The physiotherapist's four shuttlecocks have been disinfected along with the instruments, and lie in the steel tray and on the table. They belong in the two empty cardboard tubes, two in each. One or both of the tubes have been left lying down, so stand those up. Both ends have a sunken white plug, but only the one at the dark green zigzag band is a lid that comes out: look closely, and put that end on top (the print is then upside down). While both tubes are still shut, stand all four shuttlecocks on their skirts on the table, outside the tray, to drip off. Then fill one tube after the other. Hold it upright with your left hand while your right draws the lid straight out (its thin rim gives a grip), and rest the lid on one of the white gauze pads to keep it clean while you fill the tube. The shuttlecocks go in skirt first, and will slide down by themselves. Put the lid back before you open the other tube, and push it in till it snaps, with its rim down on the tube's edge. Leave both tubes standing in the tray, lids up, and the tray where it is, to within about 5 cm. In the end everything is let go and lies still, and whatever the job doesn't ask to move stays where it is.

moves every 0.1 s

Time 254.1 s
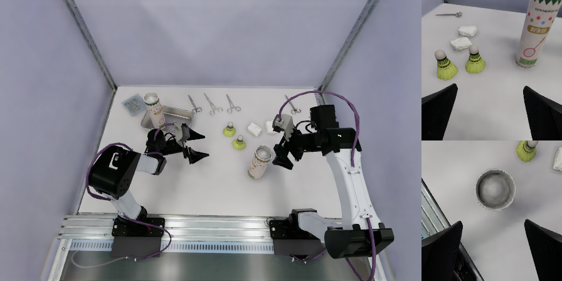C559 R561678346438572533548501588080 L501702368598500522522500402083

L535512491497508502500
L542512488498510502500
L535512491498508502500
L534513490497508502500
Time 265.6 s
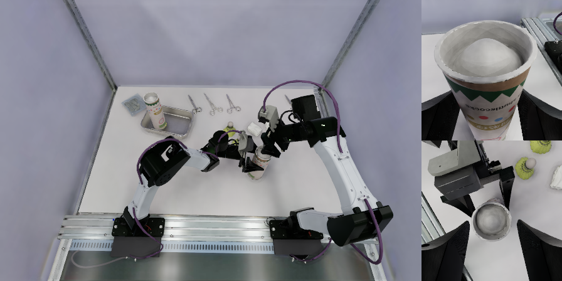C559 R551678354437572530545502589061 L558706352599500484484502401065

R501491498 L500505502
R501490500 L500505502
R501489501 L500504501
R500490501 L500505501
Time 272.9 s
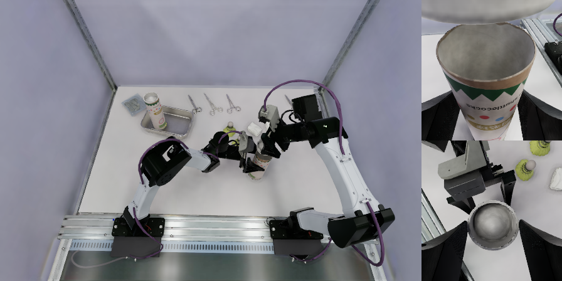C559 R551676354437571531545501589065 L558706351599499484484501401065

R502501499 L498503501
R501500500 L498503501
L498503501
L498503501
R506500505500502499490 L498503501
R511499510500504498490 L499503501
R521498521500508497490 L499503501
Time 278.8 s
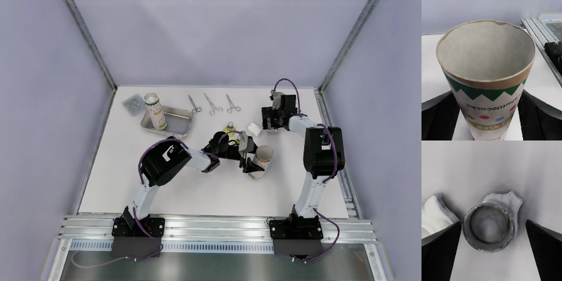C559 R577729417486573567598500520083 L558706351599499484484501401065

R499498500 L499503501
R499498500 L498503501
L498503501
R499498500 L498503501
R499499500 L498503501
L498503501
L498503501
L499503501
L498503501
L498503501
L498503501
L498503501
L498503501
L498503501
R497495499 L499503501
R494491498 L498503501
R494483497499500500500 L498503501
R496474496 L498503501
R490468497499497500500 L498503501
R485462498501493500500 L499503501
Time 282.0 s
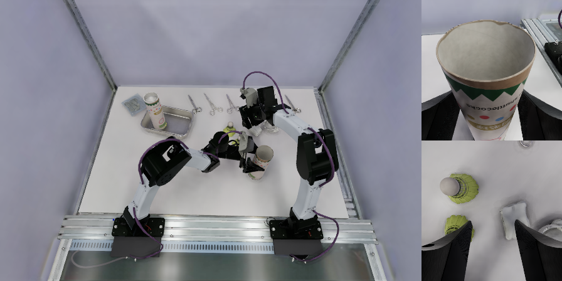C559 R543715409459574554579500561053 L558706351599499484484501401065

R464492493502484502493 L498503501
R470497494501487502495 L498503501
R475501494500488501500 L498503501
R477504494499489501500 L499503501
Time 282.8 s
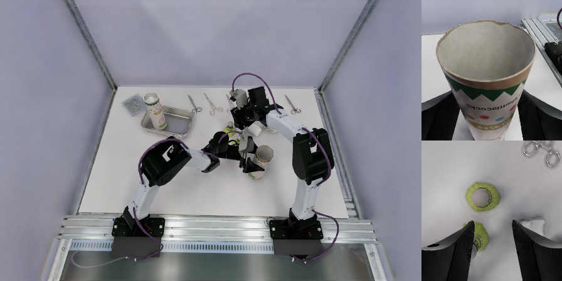C559 R534715407452572550571499570048 L558706351599499484484501401065

R482502495499492501500 L499503501
R483503495499493501500 L498503501
R486502496499493501500 L499503501
R488500497499494501500 L498503501
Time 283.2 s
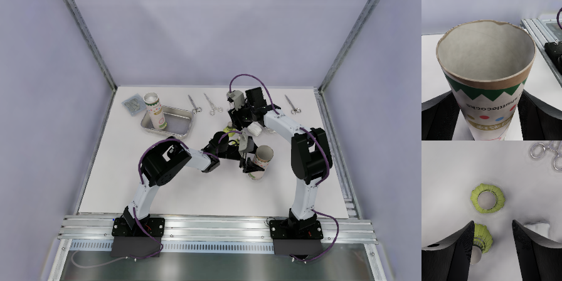C559 R532716406451573548570499571048 L558706351599499484484501401065

R490499498499495501500 L498503501
R491499498499495501500 L498503501
R491499497499495501500 L498503501
R491500496499495501500 L499503501
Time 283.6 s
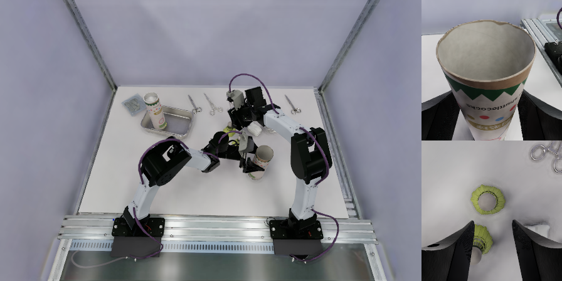C559 R531716407451573548569499572048 L558706351599499484484501401065

R492501496499495501500 L498503501
R494501497499497501500 L498503501
R497501498 L498503501
L498503501
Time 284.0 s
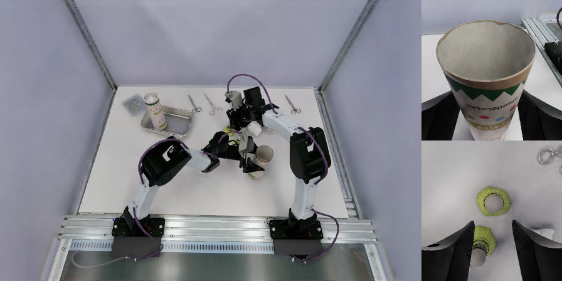C559 R529716406448573545567501575048 L558706351599499484484501401065

L498503501
L498503501
L498503501
R498503504 L498503501
R495507508 L498503501
R491512511 L499503501
R489516513501500500500 L499503501
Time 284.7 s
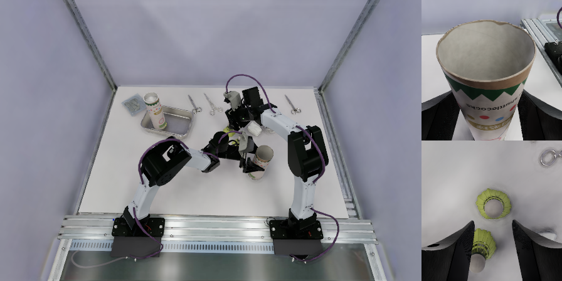C559 R528719407448573544566502575048 L558706351599499484484501401065

R490514512 L498503501
R491510514504501501500 L498503501
R492507514504502501500 L498503501
R492507515504502501500 L498503501
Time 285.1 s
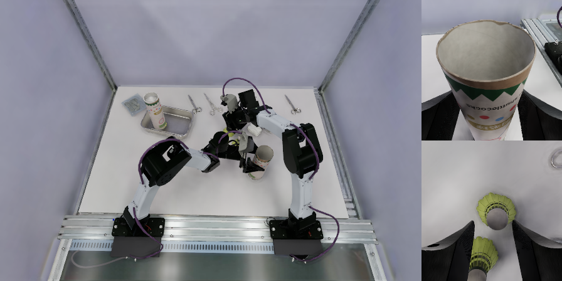C559 R525724408448574542565502576048 L558706351599499484484501401065

R494504513504502501500 L498503501
R496502511504502501500 L498503501
R499498509504502501500 L498503501
R499496508504503501500 L498503501
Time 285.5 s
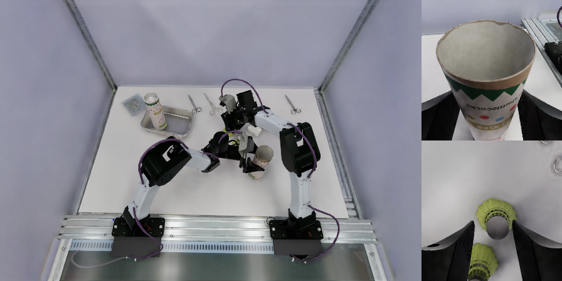C559 R524726409448574542564502576048 L558706351599499484484501401065

R500497507503503501472 L499503501
R500497507503503501472 L499503501
R501498506502503500480 L498503501
R502499504 L498503501
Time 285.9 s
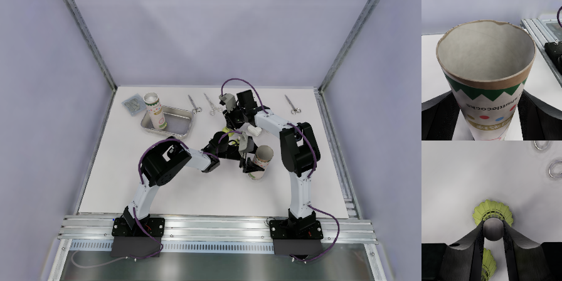C559 R523725410447572545565501576021 L558706351599499484484501401065

R502500502 L498503501
L498503501
L498503501
R501494498 L498503501
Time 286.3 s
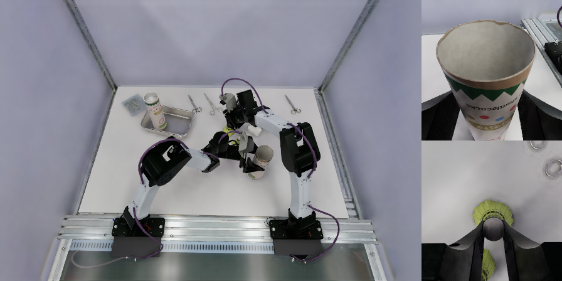C559 R524725411449573546567500575021 L558706351599499484484501401065

R500487497498499500500 L498503501
R502474494 L498503501
R504461491498498499500 L499503501
R510449484499496500500 L499503501
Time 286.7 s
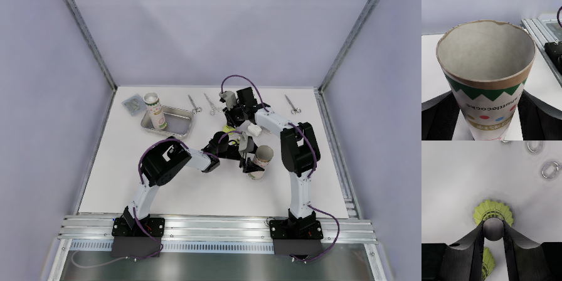C559 R524722412449573545567500575021 L558706351599499484484501401065

R517437478500495501500 L499503501
R521426472504492502500 L498503501
R522419470507488504500 L498503501
R529422463509484504500 L498503501
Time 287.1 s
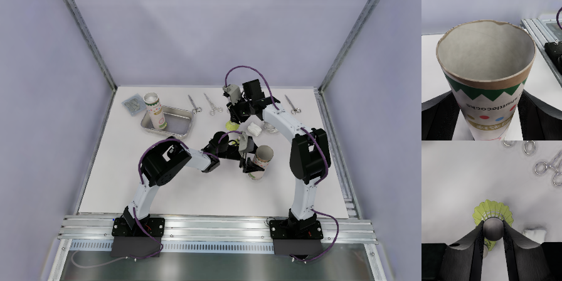C559 R528704406446571545563499578021 L558706351599499484484501401065

R534429454508482503500 L498503501
R533447448505482501500 L498503501
R530465444501483500500 L498503501
R526481443496484499500 L498503501
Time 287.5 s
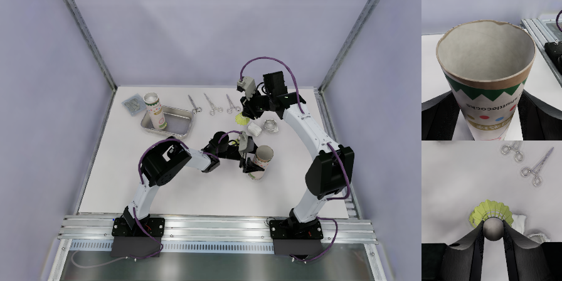C559 R537684396439564546554491584021 L558706351599499484484501401065

R520495452494487499500 L498503501
R521495453492489499500 L498503501
R523492451492490499500 L499503501
R526486447492491499500 L498503501
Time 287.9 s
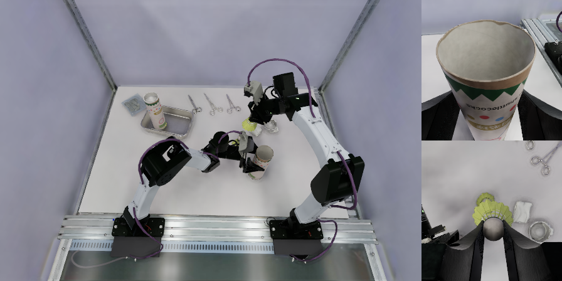C559 R543681387438568540548493587021 L558706351599499484484501401065

R522485453493492500500 L498503501
R526476447491495500500 L498503501
R531469442489497500500 L499503501
R529463438490502500500 L498503501
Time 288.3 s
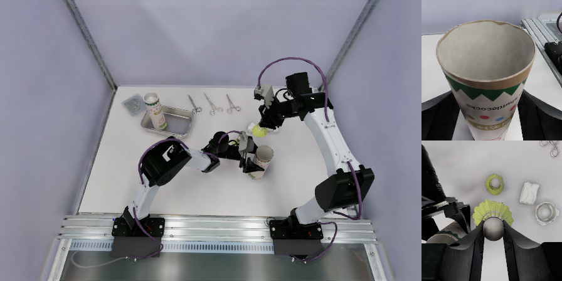C559 R552675377440571535548497588021 L558706351599499484484501401065

R522460435493506501500 L498503501
R504473434495502502500 L498503501
R495485442496499502500 L499503501
R490497452496497501500 L499503501
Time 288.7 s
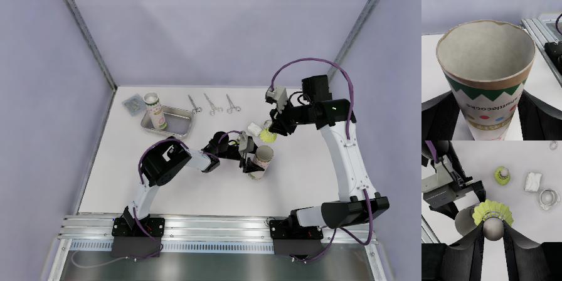C559 R554663363439569539550495586021 L558706351599499484484501401065

R490509461493497500500 L498503501
R494513470493498499500 L498503501
R497514475493499499500 L498503501
R499514478494499499500 L498503501
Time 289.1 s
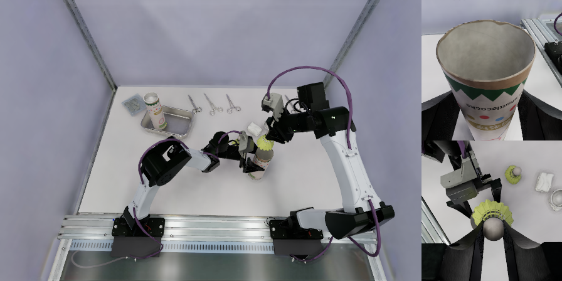C559 R551665357438570536548497588021 L558706351599499484484501401065

R500514480495499500500 L498503501
R500513482495498500500 L498503501
R500512484496498500500 L498503501
R499511485497498500500 L498503501
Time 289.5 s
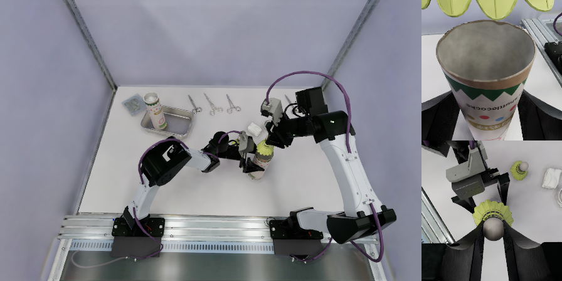C559 R551668353439571534547499588021 L558706351599499484484501401065

R498510485497498500500 L498503501
R499507488 L499503501
R500504491 L499503501
R501505493 L498503501
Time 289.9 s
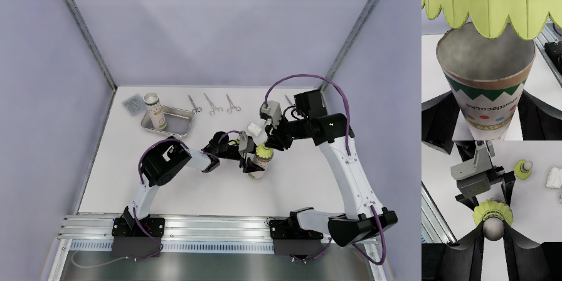C559 R551669352438572533546499589021 L558706351599499484484501401065

R501505493 L498503501
R501505493 L498503501
R501504493 L498503501
R500502495 L498503501
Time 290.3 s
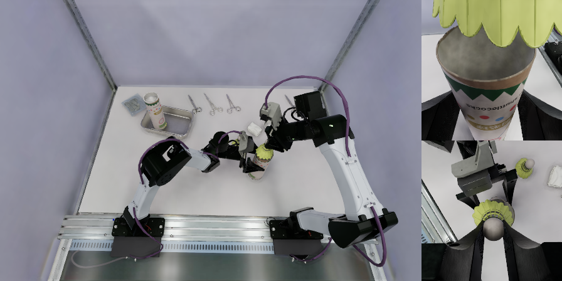C559 R551670351438572532546500589021 L558706351599499484484501401065

R500501496 L498503501
R500501497 L499503501
R500501498 L499503501
R500501498 L498503501
R500501498 L498503501
R500501498 L498503501
R500501498 L498503501
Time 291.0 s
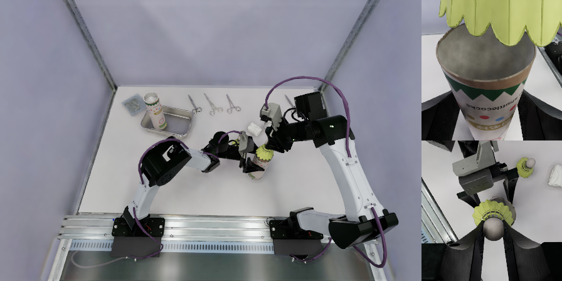C559 R551670350438572532546500589021 L558706351599499484484501401065

L498503501
L498503501
L499503501
L498503501
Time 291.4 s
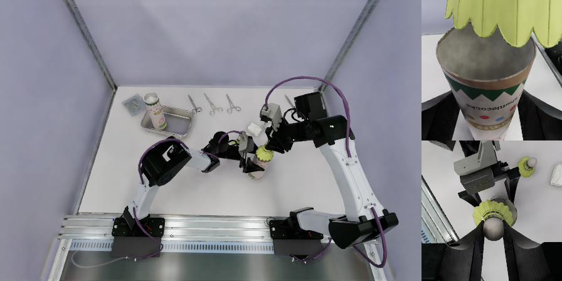C559 R551670350438572531546501589021 L558706351599499484484501401065

L498503501
L498503501
L499503501
R500503504 L498503501
R501505507501501500500 L498503501
R501505508 L498503501
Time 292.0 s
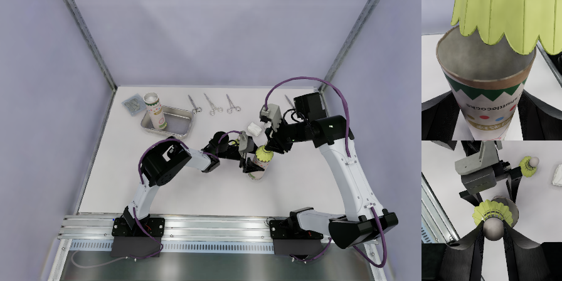C559 R551671349438573530546502589021 L558706351599499484484501401065

R501505510 L498503501
R502503513504502501500 L498503501
R502504515504502501500 L498503501
R503505514504502500500 L498503501
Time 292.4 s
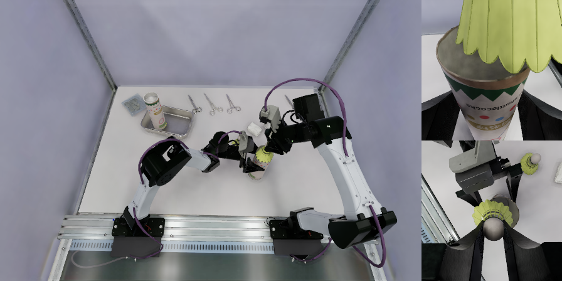C559 R551673350438573529546503588021 L558706351599499484484501401065

R503503514504502500500 L499503501
R503502513503502500500 L498503501
R502500512503502500500 L498503501
R501499510503501500500 L498503501
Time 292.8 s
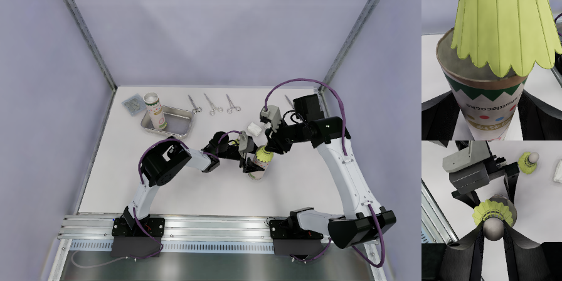C559 R552674351439573530548503588021 L558706351599499484484501401065

R501499510503501500500 L498503501
R501499509503501500500 L499503501
R501499509503501500500 L498503501
R501500509 L498503501
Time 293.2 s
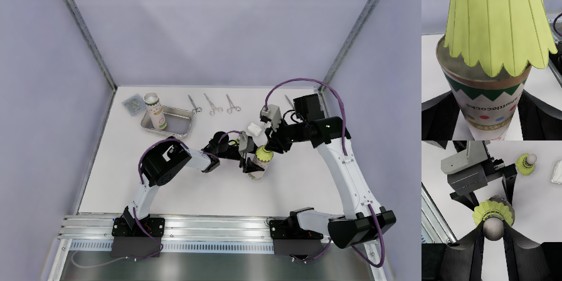C559 R552674352439573531548502588021 L558706351599499484484501401065

R501501507 L498503501
R501501504 L499503501
L499503501
L498503501
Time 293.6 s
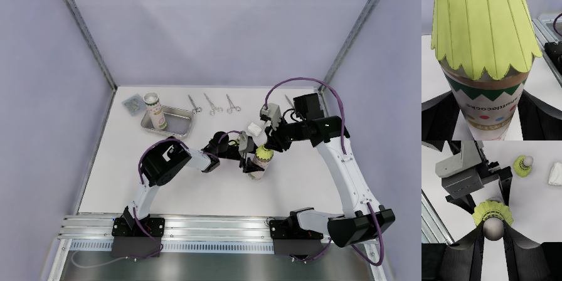C559 R552674354439572533548501588021 L558706351599499484484501401065

L498503501
L498503501
L498503501
R500501500 L498503501
R500502501501500500500 L498503501
R500504501 L498503501
R500504502 L498503501
R500504501 L498503501
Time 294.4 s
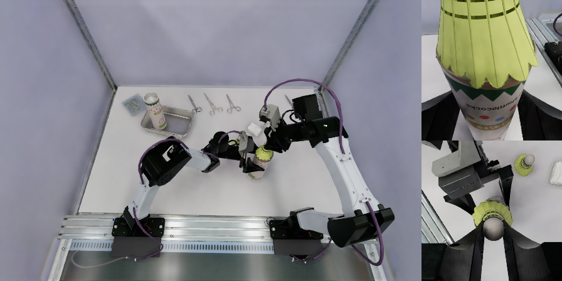C559 R552676354439572532548502588021 L558706351599499484484501401065

R500504500 L498503501
R501504499 L498503501
L499503501
R500495499 L499503501
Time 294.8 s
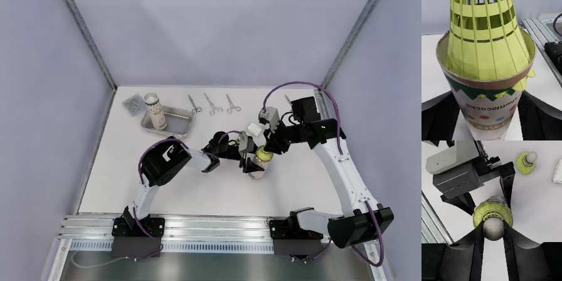C559 R552679354439573531548503588021 L558706351599499484484501401065

R500494500 L499503501
R500495499 L498503501
R500496499 L498503501
R500497499 L498503501
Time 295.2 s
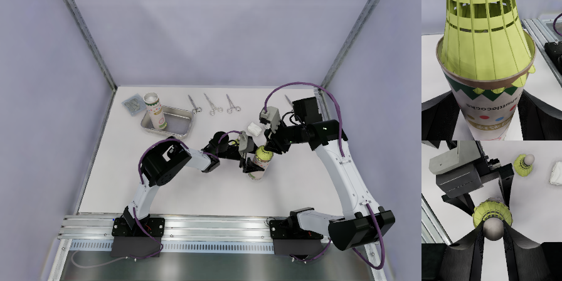C559 R552678353439572533548501588021 L558706351599499484484501401065

L498503501
L498503501
L498503501
L498503501
L498503501
L498503501
L499503501
R500506501 L498503501
R500511501 L498503501
R500515501 L498503501
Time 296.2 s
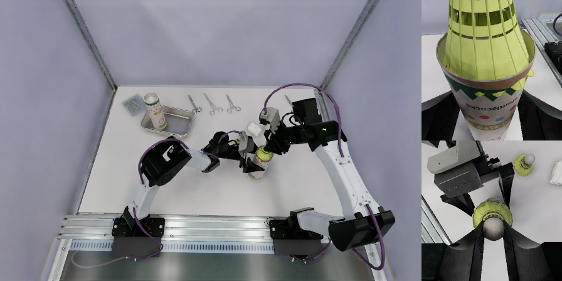C559 R552680353439572533548501588021 L558706351599499484484501401065

R500515500 L498503501
R500508500 L498503501
R500502500 L498503501
R501499498500500500520 L498503501
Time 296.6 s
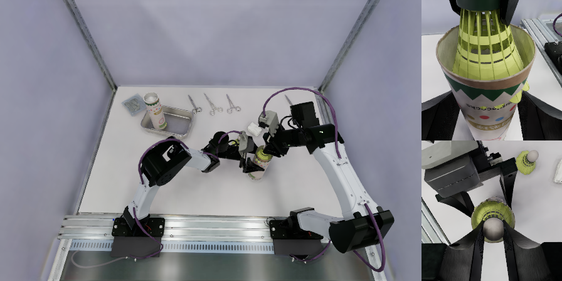C559 R552683353439572532548501588023 L558706351599499484484501401065

R501500496498500500520 L498503501
R501492493497498499531 L498503501
R500483490497497499517 L499503501
R500472503501492501512 L499503501
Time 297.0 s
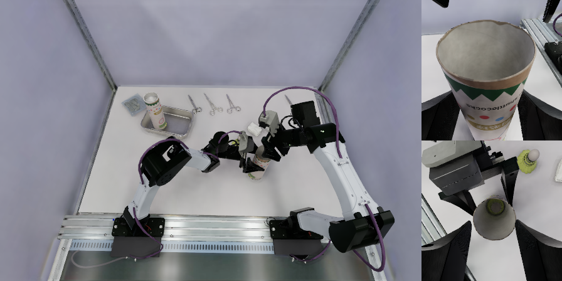C559 R552680353439573532547501588056 L558706351599499484484501401065

R499465519505489504500 L498503501
R503479531502489505500 L498503501
R506497535497491505500 L498503501
R508509534493492505500 L498503501
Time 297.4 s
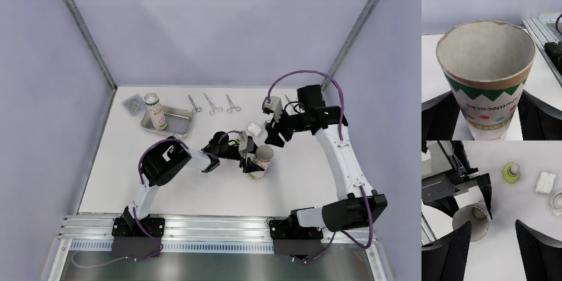C559 R555676364436571530543500590056 L558706351599499484484501401065

R504507521493493505500 L498503501
R501506521495494506500 L498503501
R498506523496495506500 L499503501
R498508530496496506500 L498503501
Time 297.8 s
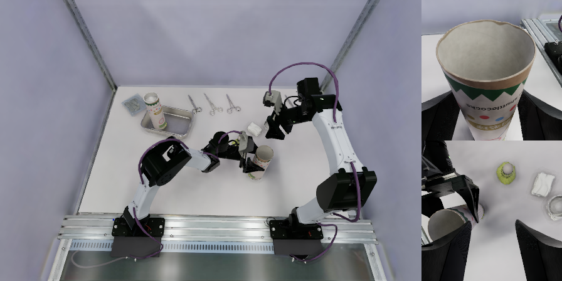C559 R557680373434571525540505592056 L558706351599499484484501401065

R499508527496497505500 L498503501
R498513527497498504496 L498503501
R496514528499498504500 L498503501
R494516534500498504500 L498503501
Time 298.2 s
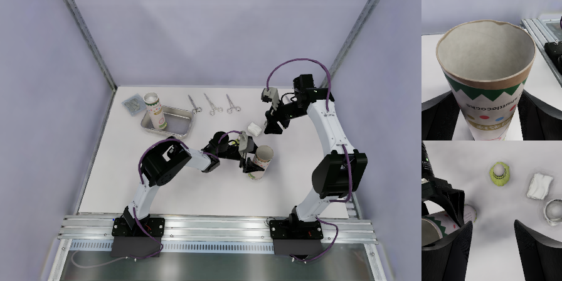C559 R557687381434572521539510591053 L558706351599499484484501401065

R494514531501498504500 L498503501
R493514534503499503500 L499503501
R492513536506500502500 L498503501
R491513542509501501500 L498503501
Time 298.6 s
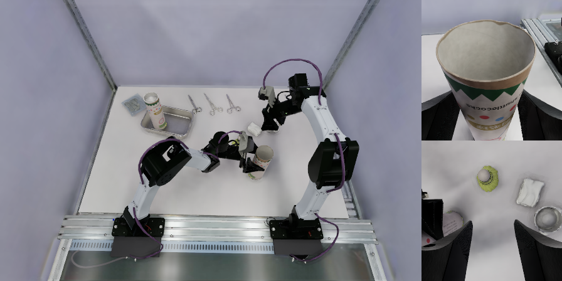C559 R557695391433571522539509592053 L558706351599499484484501401065

R493511536507501500500 L498503501
R486517528507502499495 L499503501
R478523519507502498495 L499503501
R475525513507502498500 L498503501
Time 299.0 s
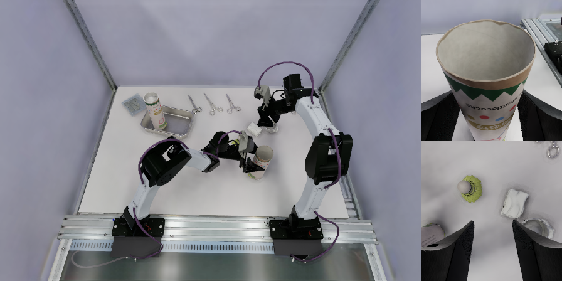C559 R553702398434571526540502592048 L558706351599499484484501401065

R473528498504501498500 L498503501
R476519492504501499500 L498503501
R478512488504501500500 L498503501
R480504488505500500500 L498503501
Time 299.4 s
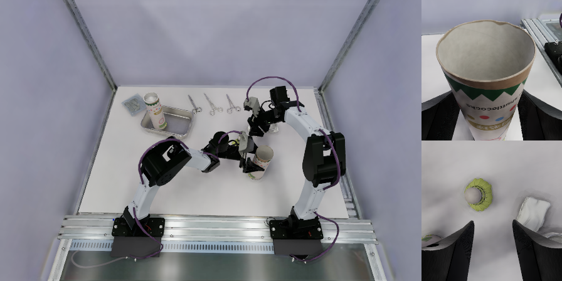C559 R547712394436572524538503592048 L558706351599499484484501401065

R485496494505500501500 L498503501
R489496495504500501500 L499503501
R491497494502500501500 L499503501
R492500491 L498503501
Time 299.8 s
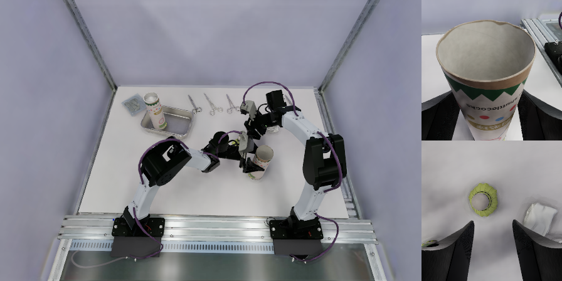C559 R544714392435571526537500593048 L558706351599499484484501401065

R492498490500500500500 L498503501
R492497491500499500500 L498503501
R493496492 L498503501
R493497492 L498503501
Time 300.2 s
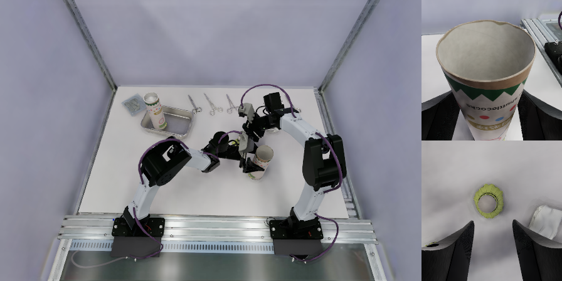C559 R542716390435572524536501593048 L558706351599499484484501401065

R494498491500500500500 L498503501
R495496493 L498503501
R496494496 L498503501
R497492497 L498503501
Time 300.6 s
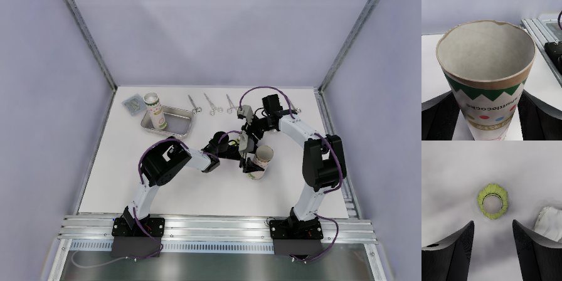C559 R541717389435572523535502594048 L558706351599499484484501401065

R498492497 L498503501
R498492497 L498503501
R498493497 L499503501
R498494497 L499503501
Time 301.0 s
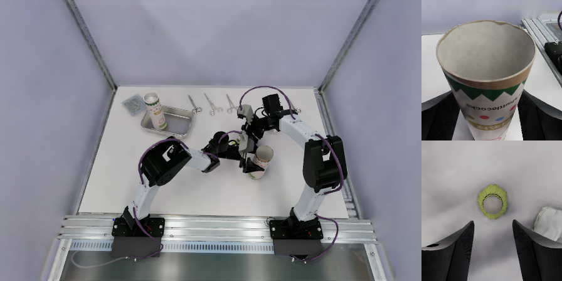C559 R541716388435572524536501593048 L558706351599499484484501401065

R498496497 L499503501
R499500498 L498503501
L498503501
R501502499 L498503501
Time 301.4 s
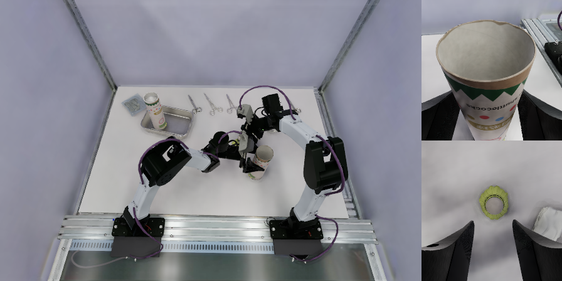C559 R540715388435572525536501593048 L558706351599499484484501401065

R501502500 L498503501
L498503501
R497505503 L498503501
R494509506 L498503501
R491515508 L498503501
R488520510 L498503501
R488524511500501500500 L498503501
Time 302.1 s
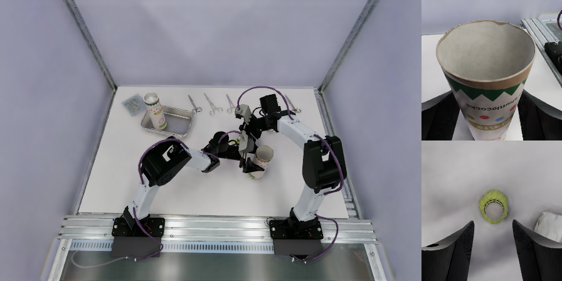C559 R538716389434571525536500593048 L558706351599499484484501401065

R489524511 L498503501
R490524508 L498503501
R490525506498500500500 L499503501
R493522503 L498503501
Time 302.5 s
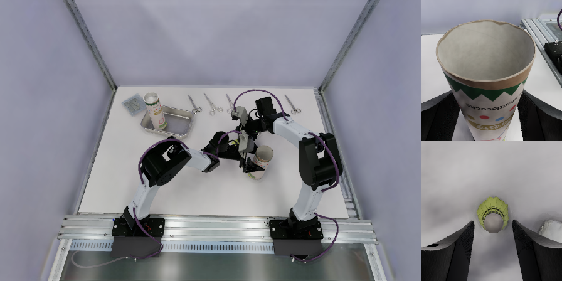C559 R535721390435571525536500593048 L558706351599499484484501401065

R496517503 L498503501
R498512502 L498503501
R499510503 L499503501
R499510502499500499471 L498503501
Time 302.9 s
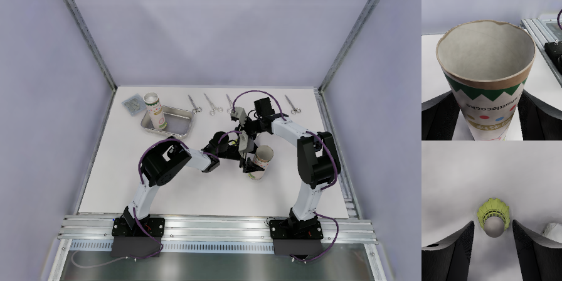C559 R534722390435571525536500593044 L558706351599499484484501401065

R499510502499500499471 L498503501
R499509501499500499480 L498503501
R499507501 L499503501
R500504500 L498503501
